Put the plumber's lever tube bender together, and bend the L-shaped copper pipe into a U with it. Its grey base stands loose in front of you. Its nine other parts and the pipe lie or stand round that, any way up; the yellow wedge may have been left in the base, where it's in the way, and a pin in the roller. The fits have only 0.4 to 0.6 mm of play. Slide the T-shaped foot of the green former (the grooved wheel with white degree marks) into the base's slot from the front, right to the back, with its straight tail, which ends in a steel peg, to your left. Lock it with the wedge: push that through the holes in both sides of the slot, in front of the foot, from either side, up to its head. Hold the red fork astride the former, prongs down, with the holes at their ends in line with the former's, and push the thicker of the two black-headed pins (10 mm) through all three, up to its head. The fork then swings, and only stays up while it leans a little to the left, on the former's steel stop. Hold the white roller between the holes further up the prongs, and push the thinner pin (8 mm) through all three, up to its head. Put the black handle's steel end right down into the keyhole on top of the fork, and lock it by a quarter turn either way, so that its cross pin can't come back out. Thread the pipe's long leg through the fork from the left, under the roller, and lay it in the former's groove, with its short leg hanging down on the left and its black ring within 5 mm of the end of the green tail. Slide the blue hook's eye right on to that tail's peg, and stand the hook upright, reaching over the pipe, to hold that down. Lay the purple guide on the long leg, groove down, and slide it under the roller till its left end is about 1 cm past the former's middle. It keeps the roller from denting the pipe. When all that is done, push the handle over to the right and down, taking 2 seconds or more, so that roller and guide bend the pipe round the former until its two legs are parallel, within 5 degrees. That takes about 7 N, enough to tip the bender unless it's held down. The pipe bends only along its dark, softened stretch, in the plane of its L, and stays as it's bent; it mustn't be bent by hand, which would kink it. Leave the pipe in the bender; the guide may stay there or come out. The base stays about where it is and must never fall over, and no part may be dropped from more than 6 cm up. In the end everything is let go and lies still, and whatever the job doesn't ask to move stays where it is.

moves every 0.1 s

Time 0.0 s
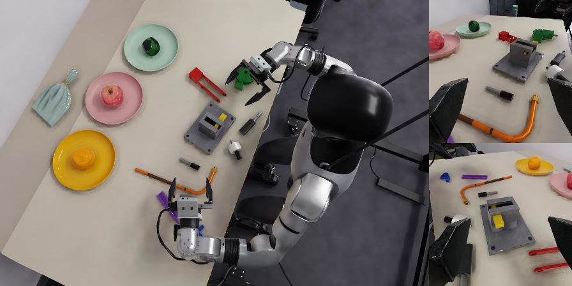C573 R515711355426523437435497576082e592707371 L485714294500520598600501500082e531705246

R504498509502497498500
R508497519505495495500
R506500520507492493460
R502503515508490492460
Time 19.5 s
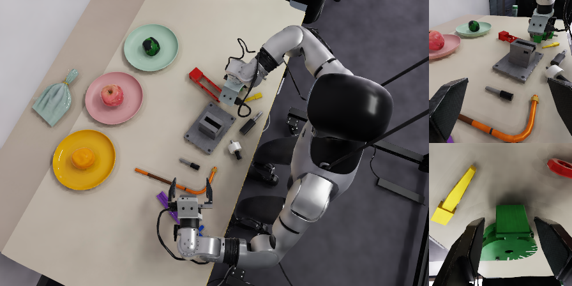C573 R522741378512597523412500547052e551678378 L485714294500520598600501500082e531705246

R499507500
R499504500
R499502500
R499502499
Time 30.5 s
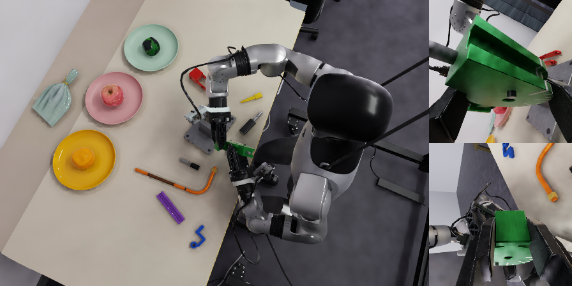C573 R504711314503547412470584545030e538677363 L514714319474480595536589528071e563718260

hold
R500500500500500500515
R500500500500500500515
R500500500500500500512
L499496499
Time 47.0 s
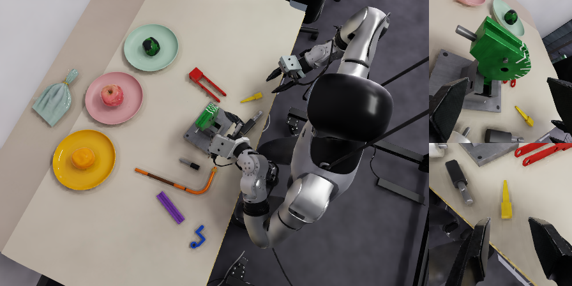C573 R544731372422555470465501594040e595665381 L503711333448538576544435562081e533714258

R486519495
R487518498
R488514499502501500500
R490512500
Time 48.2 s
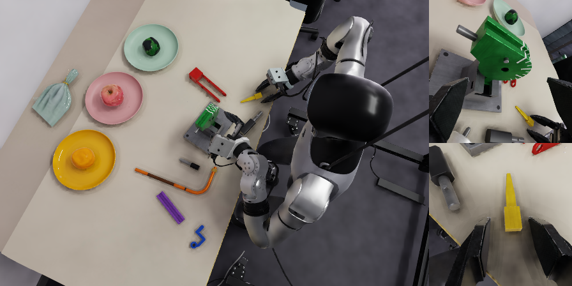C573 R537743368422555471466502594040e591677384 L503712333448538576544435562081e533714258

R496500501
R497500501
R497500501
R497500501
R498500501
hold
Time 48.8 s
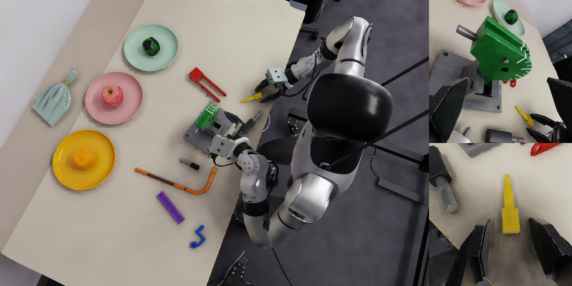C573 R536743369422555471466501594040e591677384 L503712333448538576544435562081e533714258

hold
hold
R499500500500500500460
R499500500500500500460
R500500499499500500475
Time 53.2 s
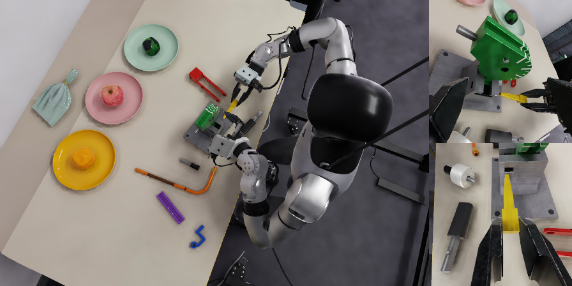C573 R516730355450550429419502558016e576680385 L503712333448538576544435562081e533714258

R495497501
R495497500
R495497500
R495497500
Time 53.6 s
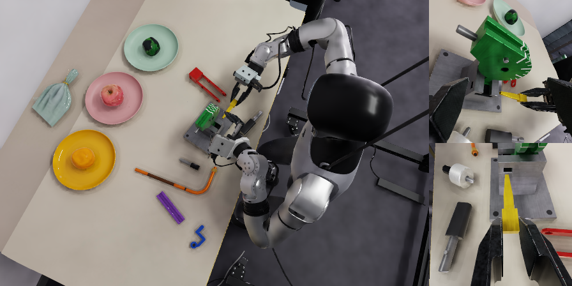C573 R515729356450550429419501558016e576680385 L503712333448538576544435562081e533714258

R497498500
hold
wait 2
R499500499
R499500498499499499490
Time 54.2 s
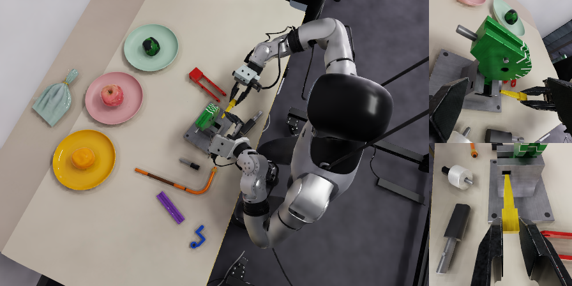C573 R515729355450550429418500558016e575680385 L503712333448538576544435562081e533714258

R498500496
R497500495
R498500497
R499500498
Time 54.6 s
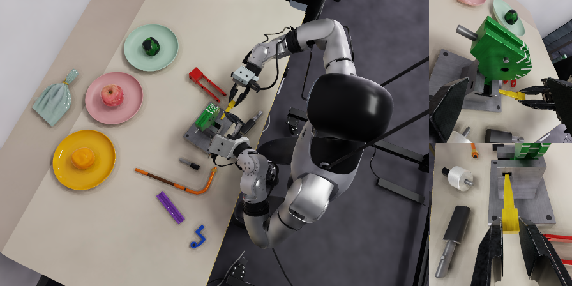C573 R514729354451551429418501557016e574681385 L503712333448538576544435562081e533714258

hold
hold
hold
R499500499
R499500498
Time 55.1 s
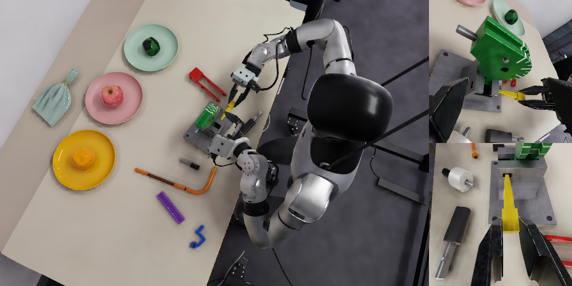C573 R514729354451550429418501557016e574681385 L503712333448538576544435562081e533714258

R499500498
R499500498
R498500498
R498500498
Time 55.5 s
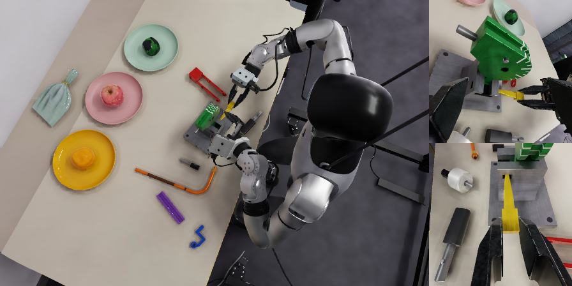C573 R513729354451550429418501557016e574681385 L503712333448538576544435562081e533714258

R498500497
R498499497
R498499496
R497499495
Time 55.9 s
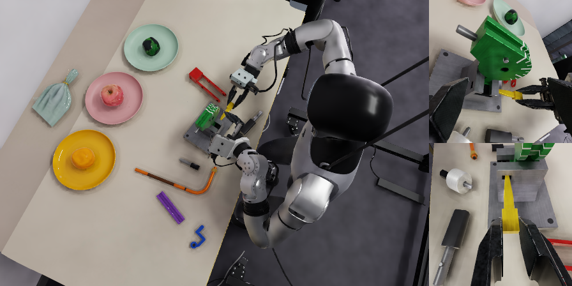C573 R513730353451551429418501557016e573681385 L503712333448538576544435562081e533714258

R497498494
R497499494
R498499496
R499499497
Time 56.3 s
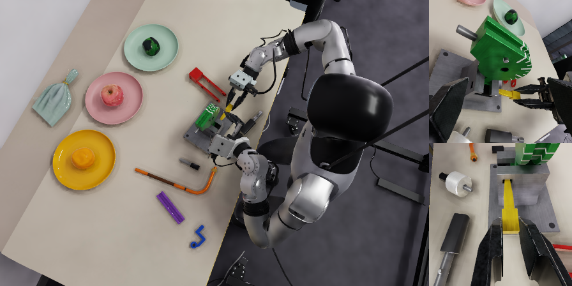C573 R512730351451551429418501557016e573681385 L503712333448538576544435562081e533714258

R499499498
R499498499
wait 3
R499499498
R498499498501499501490
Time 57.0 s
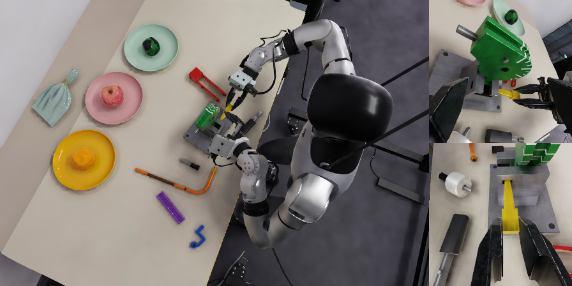C573 R512730351451551429418501557016e572681385 L503712333448538576544435562081e533714258

R497499495
R496500493
R496500492
R495500492
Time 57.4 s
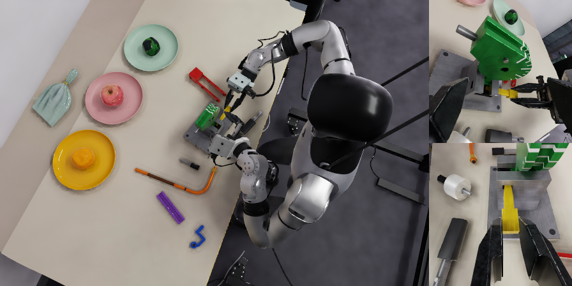C573 R510730349451551429418500557016e571682385 L503712333448538576544435562081e533714258

R497500494
R496500494
R496500493
R497500494
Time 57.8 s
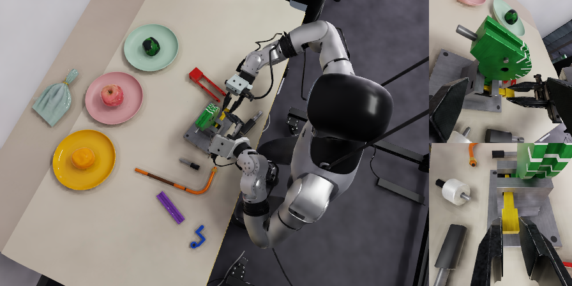C573 R509730348451551429418500557016e570682384 L503712333448538576544435562081e533714258

R497500494
R496500494
R496500494
R497500495
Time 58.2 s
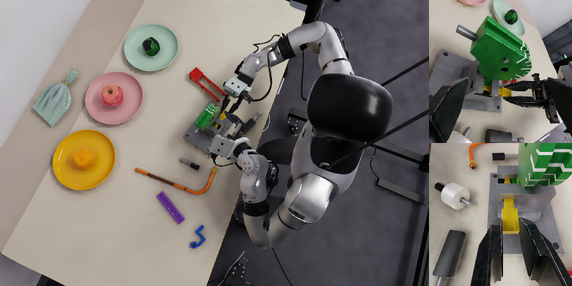C573 R508730346452551429417500556016e569682384 L503712333448538576544435562081e533714258

R497500495
R496500494
R496500493
R496500493
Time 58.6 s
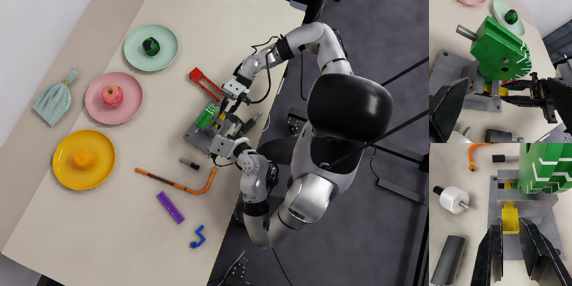C573 R507730344452551429417500556016e568683384 L503712333448538576544435562081e533714258

R496500494
R496500494
R498500496
R500500500
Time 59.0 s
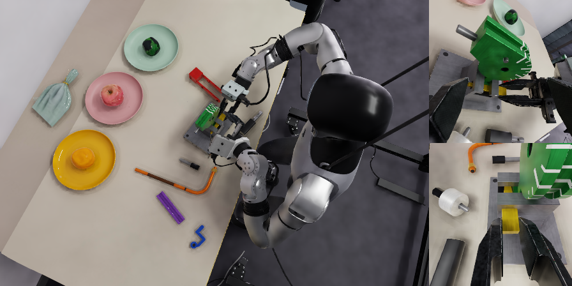C573 R506730343452552429417500556016e567683384 L503712333448538576544435562081e533714258

R500500500500500500490
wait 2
R500500500500500500516
R500500500500500500516
R500500500500500500512
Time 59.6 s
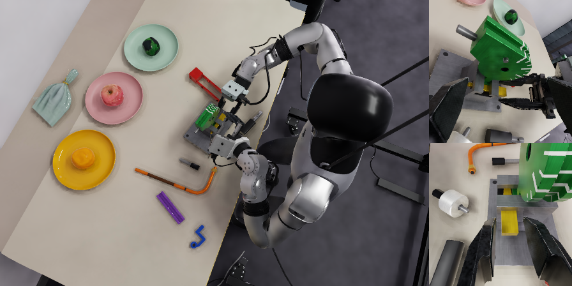C573 R506729343452551429417499556029e567683384 L503712333448538576544435562081e533714258

R501502500
R501502500
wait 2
R503500503
R505497506
R509493511
R511490514
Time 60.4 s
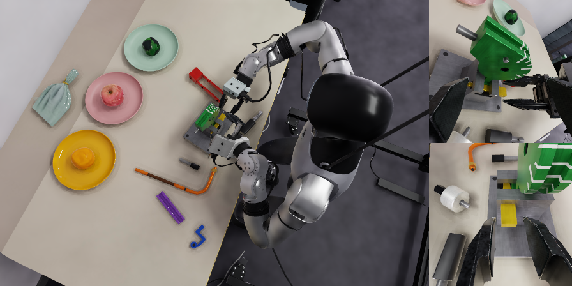C573 R508728346452552430417499556030e569681384 L503712333448538576544435562081e533714258

R513486517
R514484519500499501500
R514485521503495501529
R513487520506491501529
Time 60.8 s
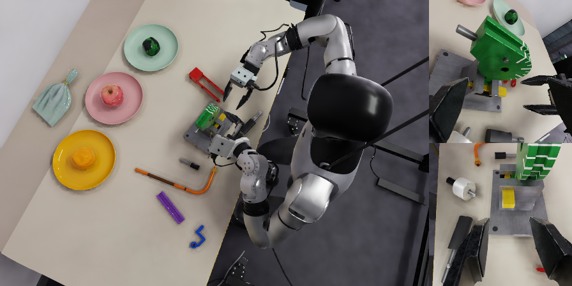C573 R513723352454553429415499553049e574677385 L503712333448538576544435562081e533714258

R511490522511488502517
R510492524515486503500
R507496522516484503500
R504498521516484503500
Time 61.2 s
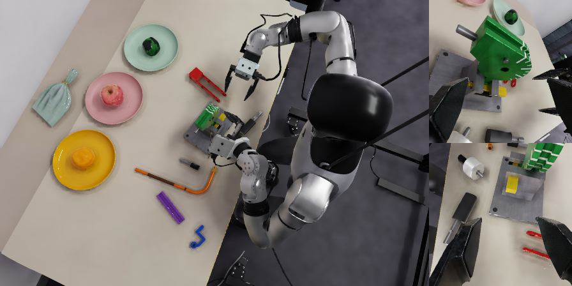C573 R516721358464561430408491539059e574674386 L503712333448538576544435562081e533714258

R498501517517484502500
R494503512517484502500
R491505510517484502500
R490506510517485502500
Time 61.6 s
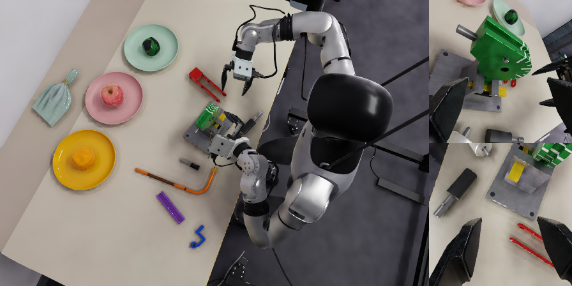C573 R514722361478575437403482513059e568674385 L503712333448538576544435562081e533714258

R489507509517485502500
R489507510517485502500
R489508511517485502500 L495503490497499502500
R489507511517485502500 L491507479493498503500
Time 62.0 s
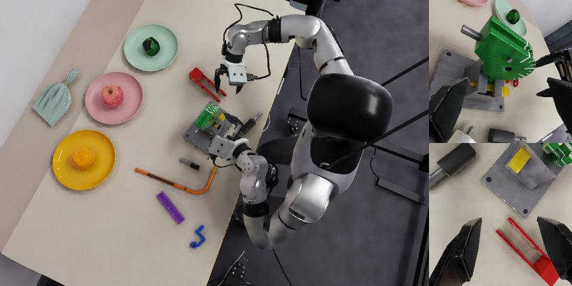C573 R510724363487585449403479490059e560675382 L502713330447540575544438565081e533713256

R490507511516486502500 L486509469490497505460
R491506510515486501500 L485508467489498506460
R493504509512490501500 L487505474492498505472
R493503510513489501500 L487506474490498506492e506489484
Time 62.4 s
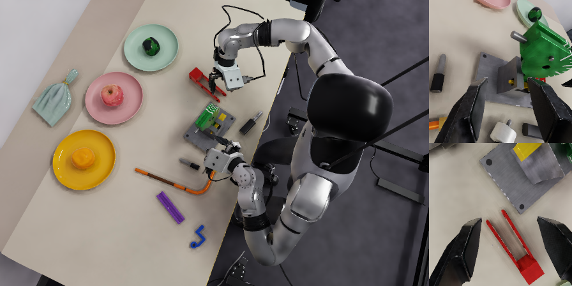C573 R506726364493592461407480470059e554676379 L497717320442547567545450574041e534708247

R493503512515488502500 L486509471488497507500
R495502510511491501500 L488507477490498506500
R496501512512491501500 L488508479490497507500
R495501512513489502500 L489510479489497507500
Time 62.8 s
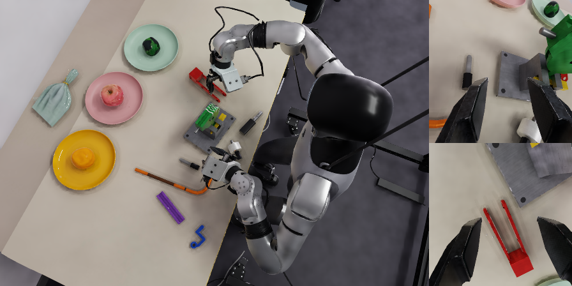C573 R505727366496596472412483456059e550675377 L494721312438551560546462580040e536705243

R496500510511490502500 L491509482490497506500
R496500511511490502500 L492508486489497506500
R495500511512490501500 L494510487488497507500
R495500510511491501500 L495511488488497506500
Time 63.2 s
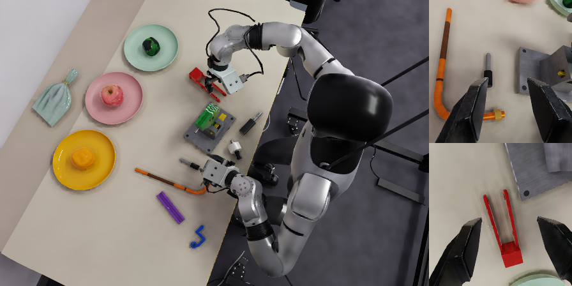C573 R503728368497599484419488442059e548674375 L493724307434554551546475585040e537704242

R496500511511492501500 L497511490489498506500
R496499511510492502500 L498510493490498505500
R496499510510492502500 L499509495491498505500
R496499509509493501500 L499507496492498504500
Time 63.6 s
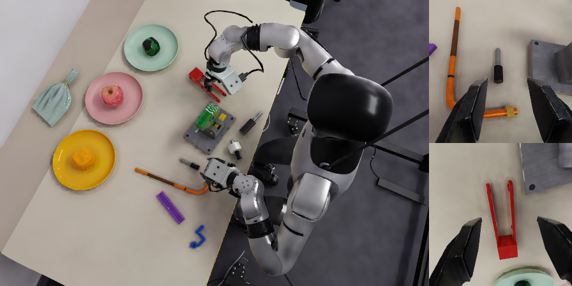C573 R502728370496600493426493433059e546673374 L493728306430556545546487588040e537705243

R496499508509494501500 L499507496492499504500
R496499508508493501500 L499508497492499505500
R497499509508494501500 L499507497493499504500
R498499507506496501500 L499504498495498503500
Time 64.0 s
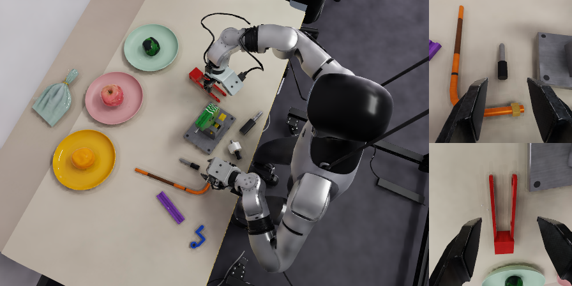C573 R501728371496600500432497427059e545673373 L493730305428557540546496589040e537706244

R499498506504499501500 L499501498497499502500
R499498504
R499497505 L498500498
R498497505 L498500498
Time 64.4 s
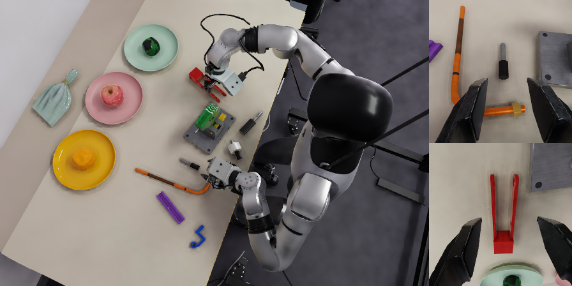C573 R501729371495600501433498426059e545673373 L493730305427557539546498589040e537707245

R498497505 L499500498
R499498505
R500499503
hold
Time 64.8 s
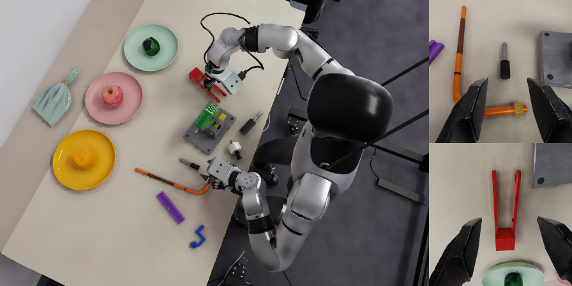C573 R501728372495600502432498426059e545673373 L493731304427557538545499589040e537707245

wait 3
R499509500 L494506503
R499518501501500499500 L489513506
R499524501 L487519507
R500524501 L489519507
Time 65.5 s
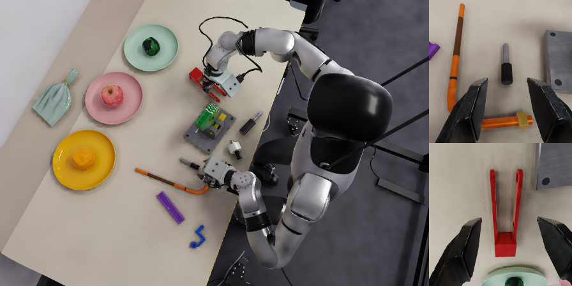C573 R500733373495600503432499427059e543675371 L489735306426556538545499589040e536708247

R501520502 L490516506
R502517502 L492513505
R502514500 L494510504
R502513500 L495508504
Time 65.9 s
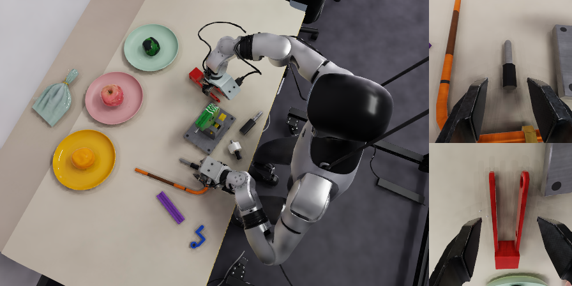C573 R499738373494600504432499427059e542678370 L487739307426557537545500589040e536710248

R502512499 L495507505
R502510500 L497505505
R502510500 L497505504
R502510500 L496506505
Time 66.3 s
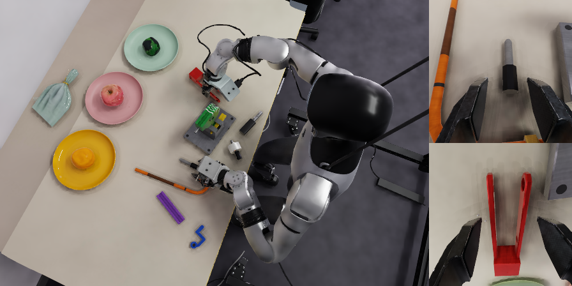C573 R499741373494600503432499427059e541679368 L485741308426557537545500589040e535710250

R503510500 L496505504
R503507500 L498503504
R503505499 L500500503
R503504499 L500499503
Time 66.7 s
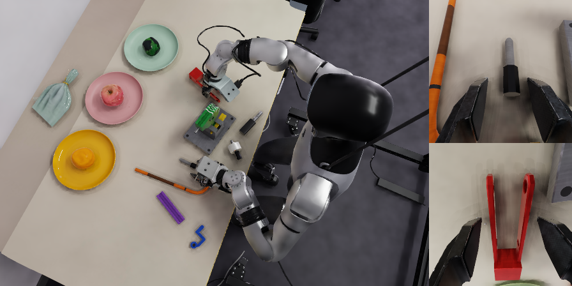C573 R499742373494600504432499427059e541680367 L484743308426557537545500589040e535711250

R503504499 L500499503
R503504499 L500499503
R503504499 L500499503
R502503499
R502501499
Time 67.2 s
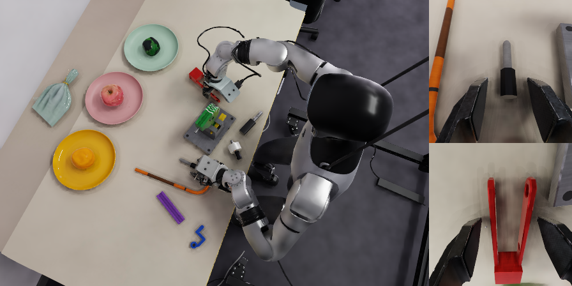C573 R500743373495600504432499427059e541680367 L484742309426556538545499589040e535711251

hold
hold
hold
hold
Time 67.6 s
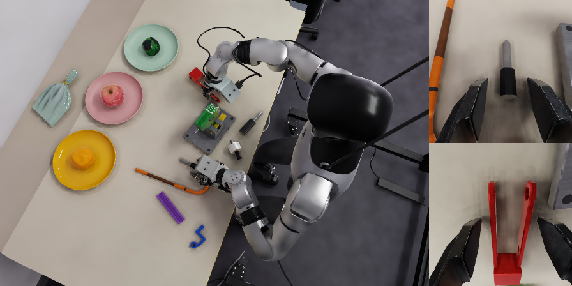C573 R500743373496600503433500426059e541680368 L484742309426556538545499589040e535711251

R500500501500501500460 L501501500500500500460
R500500500500500500460 L501501500500500500460
R500500500500500500460 L500500500500499500476
R499500500500500500465 L500500499500499501487
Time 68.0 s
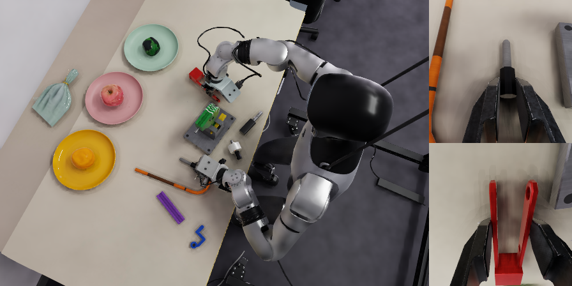C573 R500743373496600504432500426035e541680368 L485742309427556538545499589015e535711251

R499500500500500500465 L500500499500500500487
R500500500500500500465 L499500499500500501487
R500490500 L500490499
R500480499 L499480499
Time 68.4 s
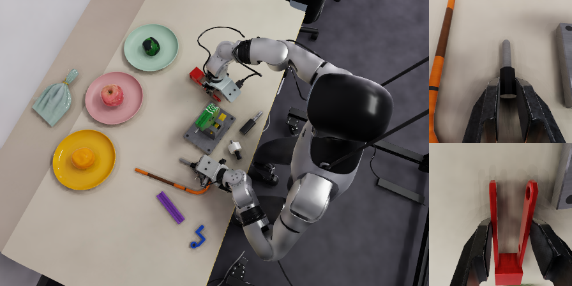C573 R501742374497600505433501426036e541680368 L485741308426556537545500589015e535711251

R498472498 L500472500
R496469495 L500469501
R496479495 L501480501
R496489496 L501490501
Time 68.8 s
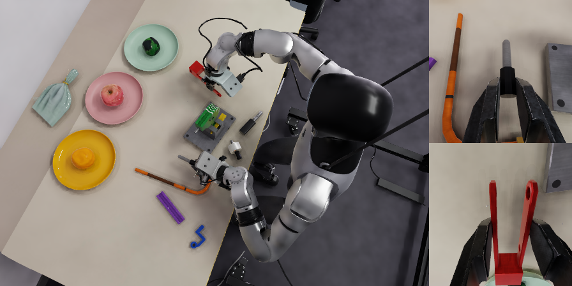C573 R501734374497600505432502426036e543675371 L485733309426556538545500589015e532709250

R496495497 L500497500
R496495497 L499497500
R496495497 L499497500
R496495497 L499498500
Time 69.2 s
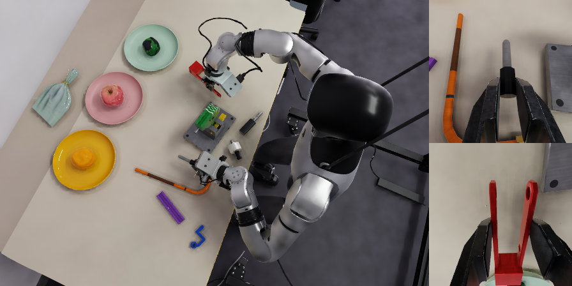C573 R500733373497600504432501426036e543675371 L485733309426556538545499589015e532709250

R497496498
R498498499
hold
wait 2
R499490496500500505490
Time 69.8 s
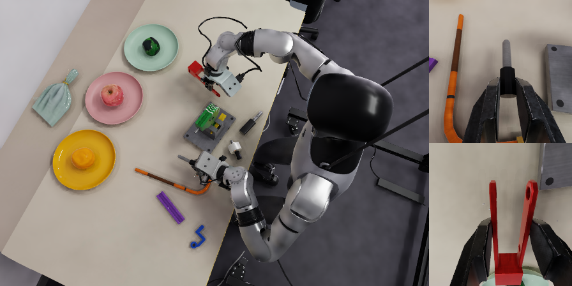C573 R500732373495600504432500426036e544674371 L484732309426556538545499589015e532709250

R499480492501499510490
R498469486501497516490
R496465479500495518490
R496473483500496514490
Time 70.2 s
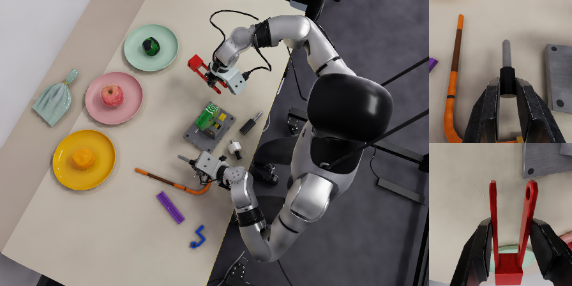C573 R500722371479598504434489426036e552668378 L484732309426556538545499589015e532709250

R495472483501496515490
R495467484501497517490
R496470487501497515490
R496470485500496516490
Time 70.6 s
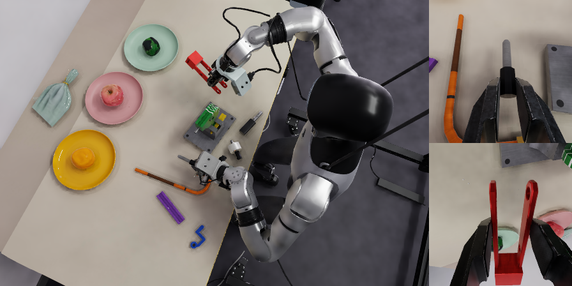C573 R499712366463593504439479424036e558664381 L484732309426556538545499589015e532709250

R495466485501496519490
R496472489501497516490
R495476487501494516490
R495477487501492518490
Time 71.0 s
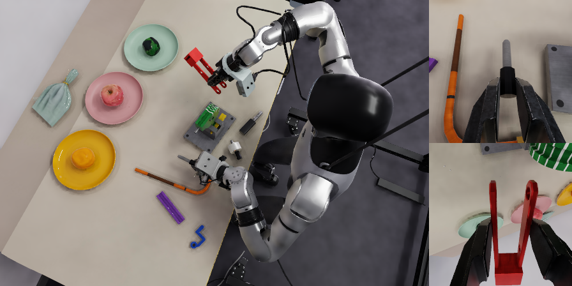C573 R499704363449586503446470421036e563662382 L484732309426556538545499589015e532709250

R495477487502489521490
R495481485503487521490e515507505
R496485486503486520490e514508505
R495484486503486521490
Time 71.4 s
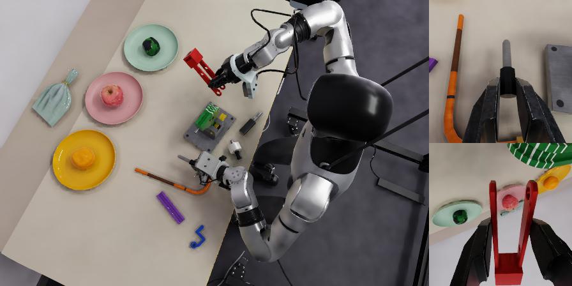C573 R498698358429571495467461414036e569663384 L484732309426556538545499589015e532709250

R495481487503486522490
R496483486503485521490
R496483486503485521490 L506500505504501497490
R497484486503486521490 L512500509508502494490
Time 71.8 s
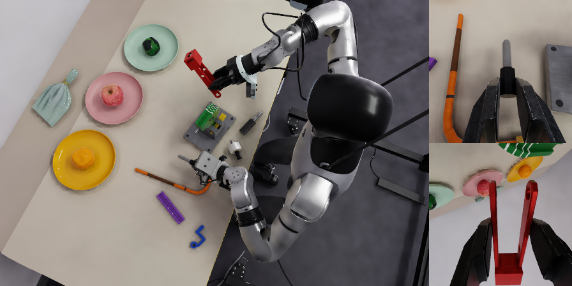C573 R497693353417553483492458410036e574664385 L485732309427556539545497589015e532709250

R497486487503485520490 L520501516513504491490
R497488487503485520490 L525501520516505489490
R498493488504483518490 L526499521517505488490
R499498489504483517490 L527497521518505488490
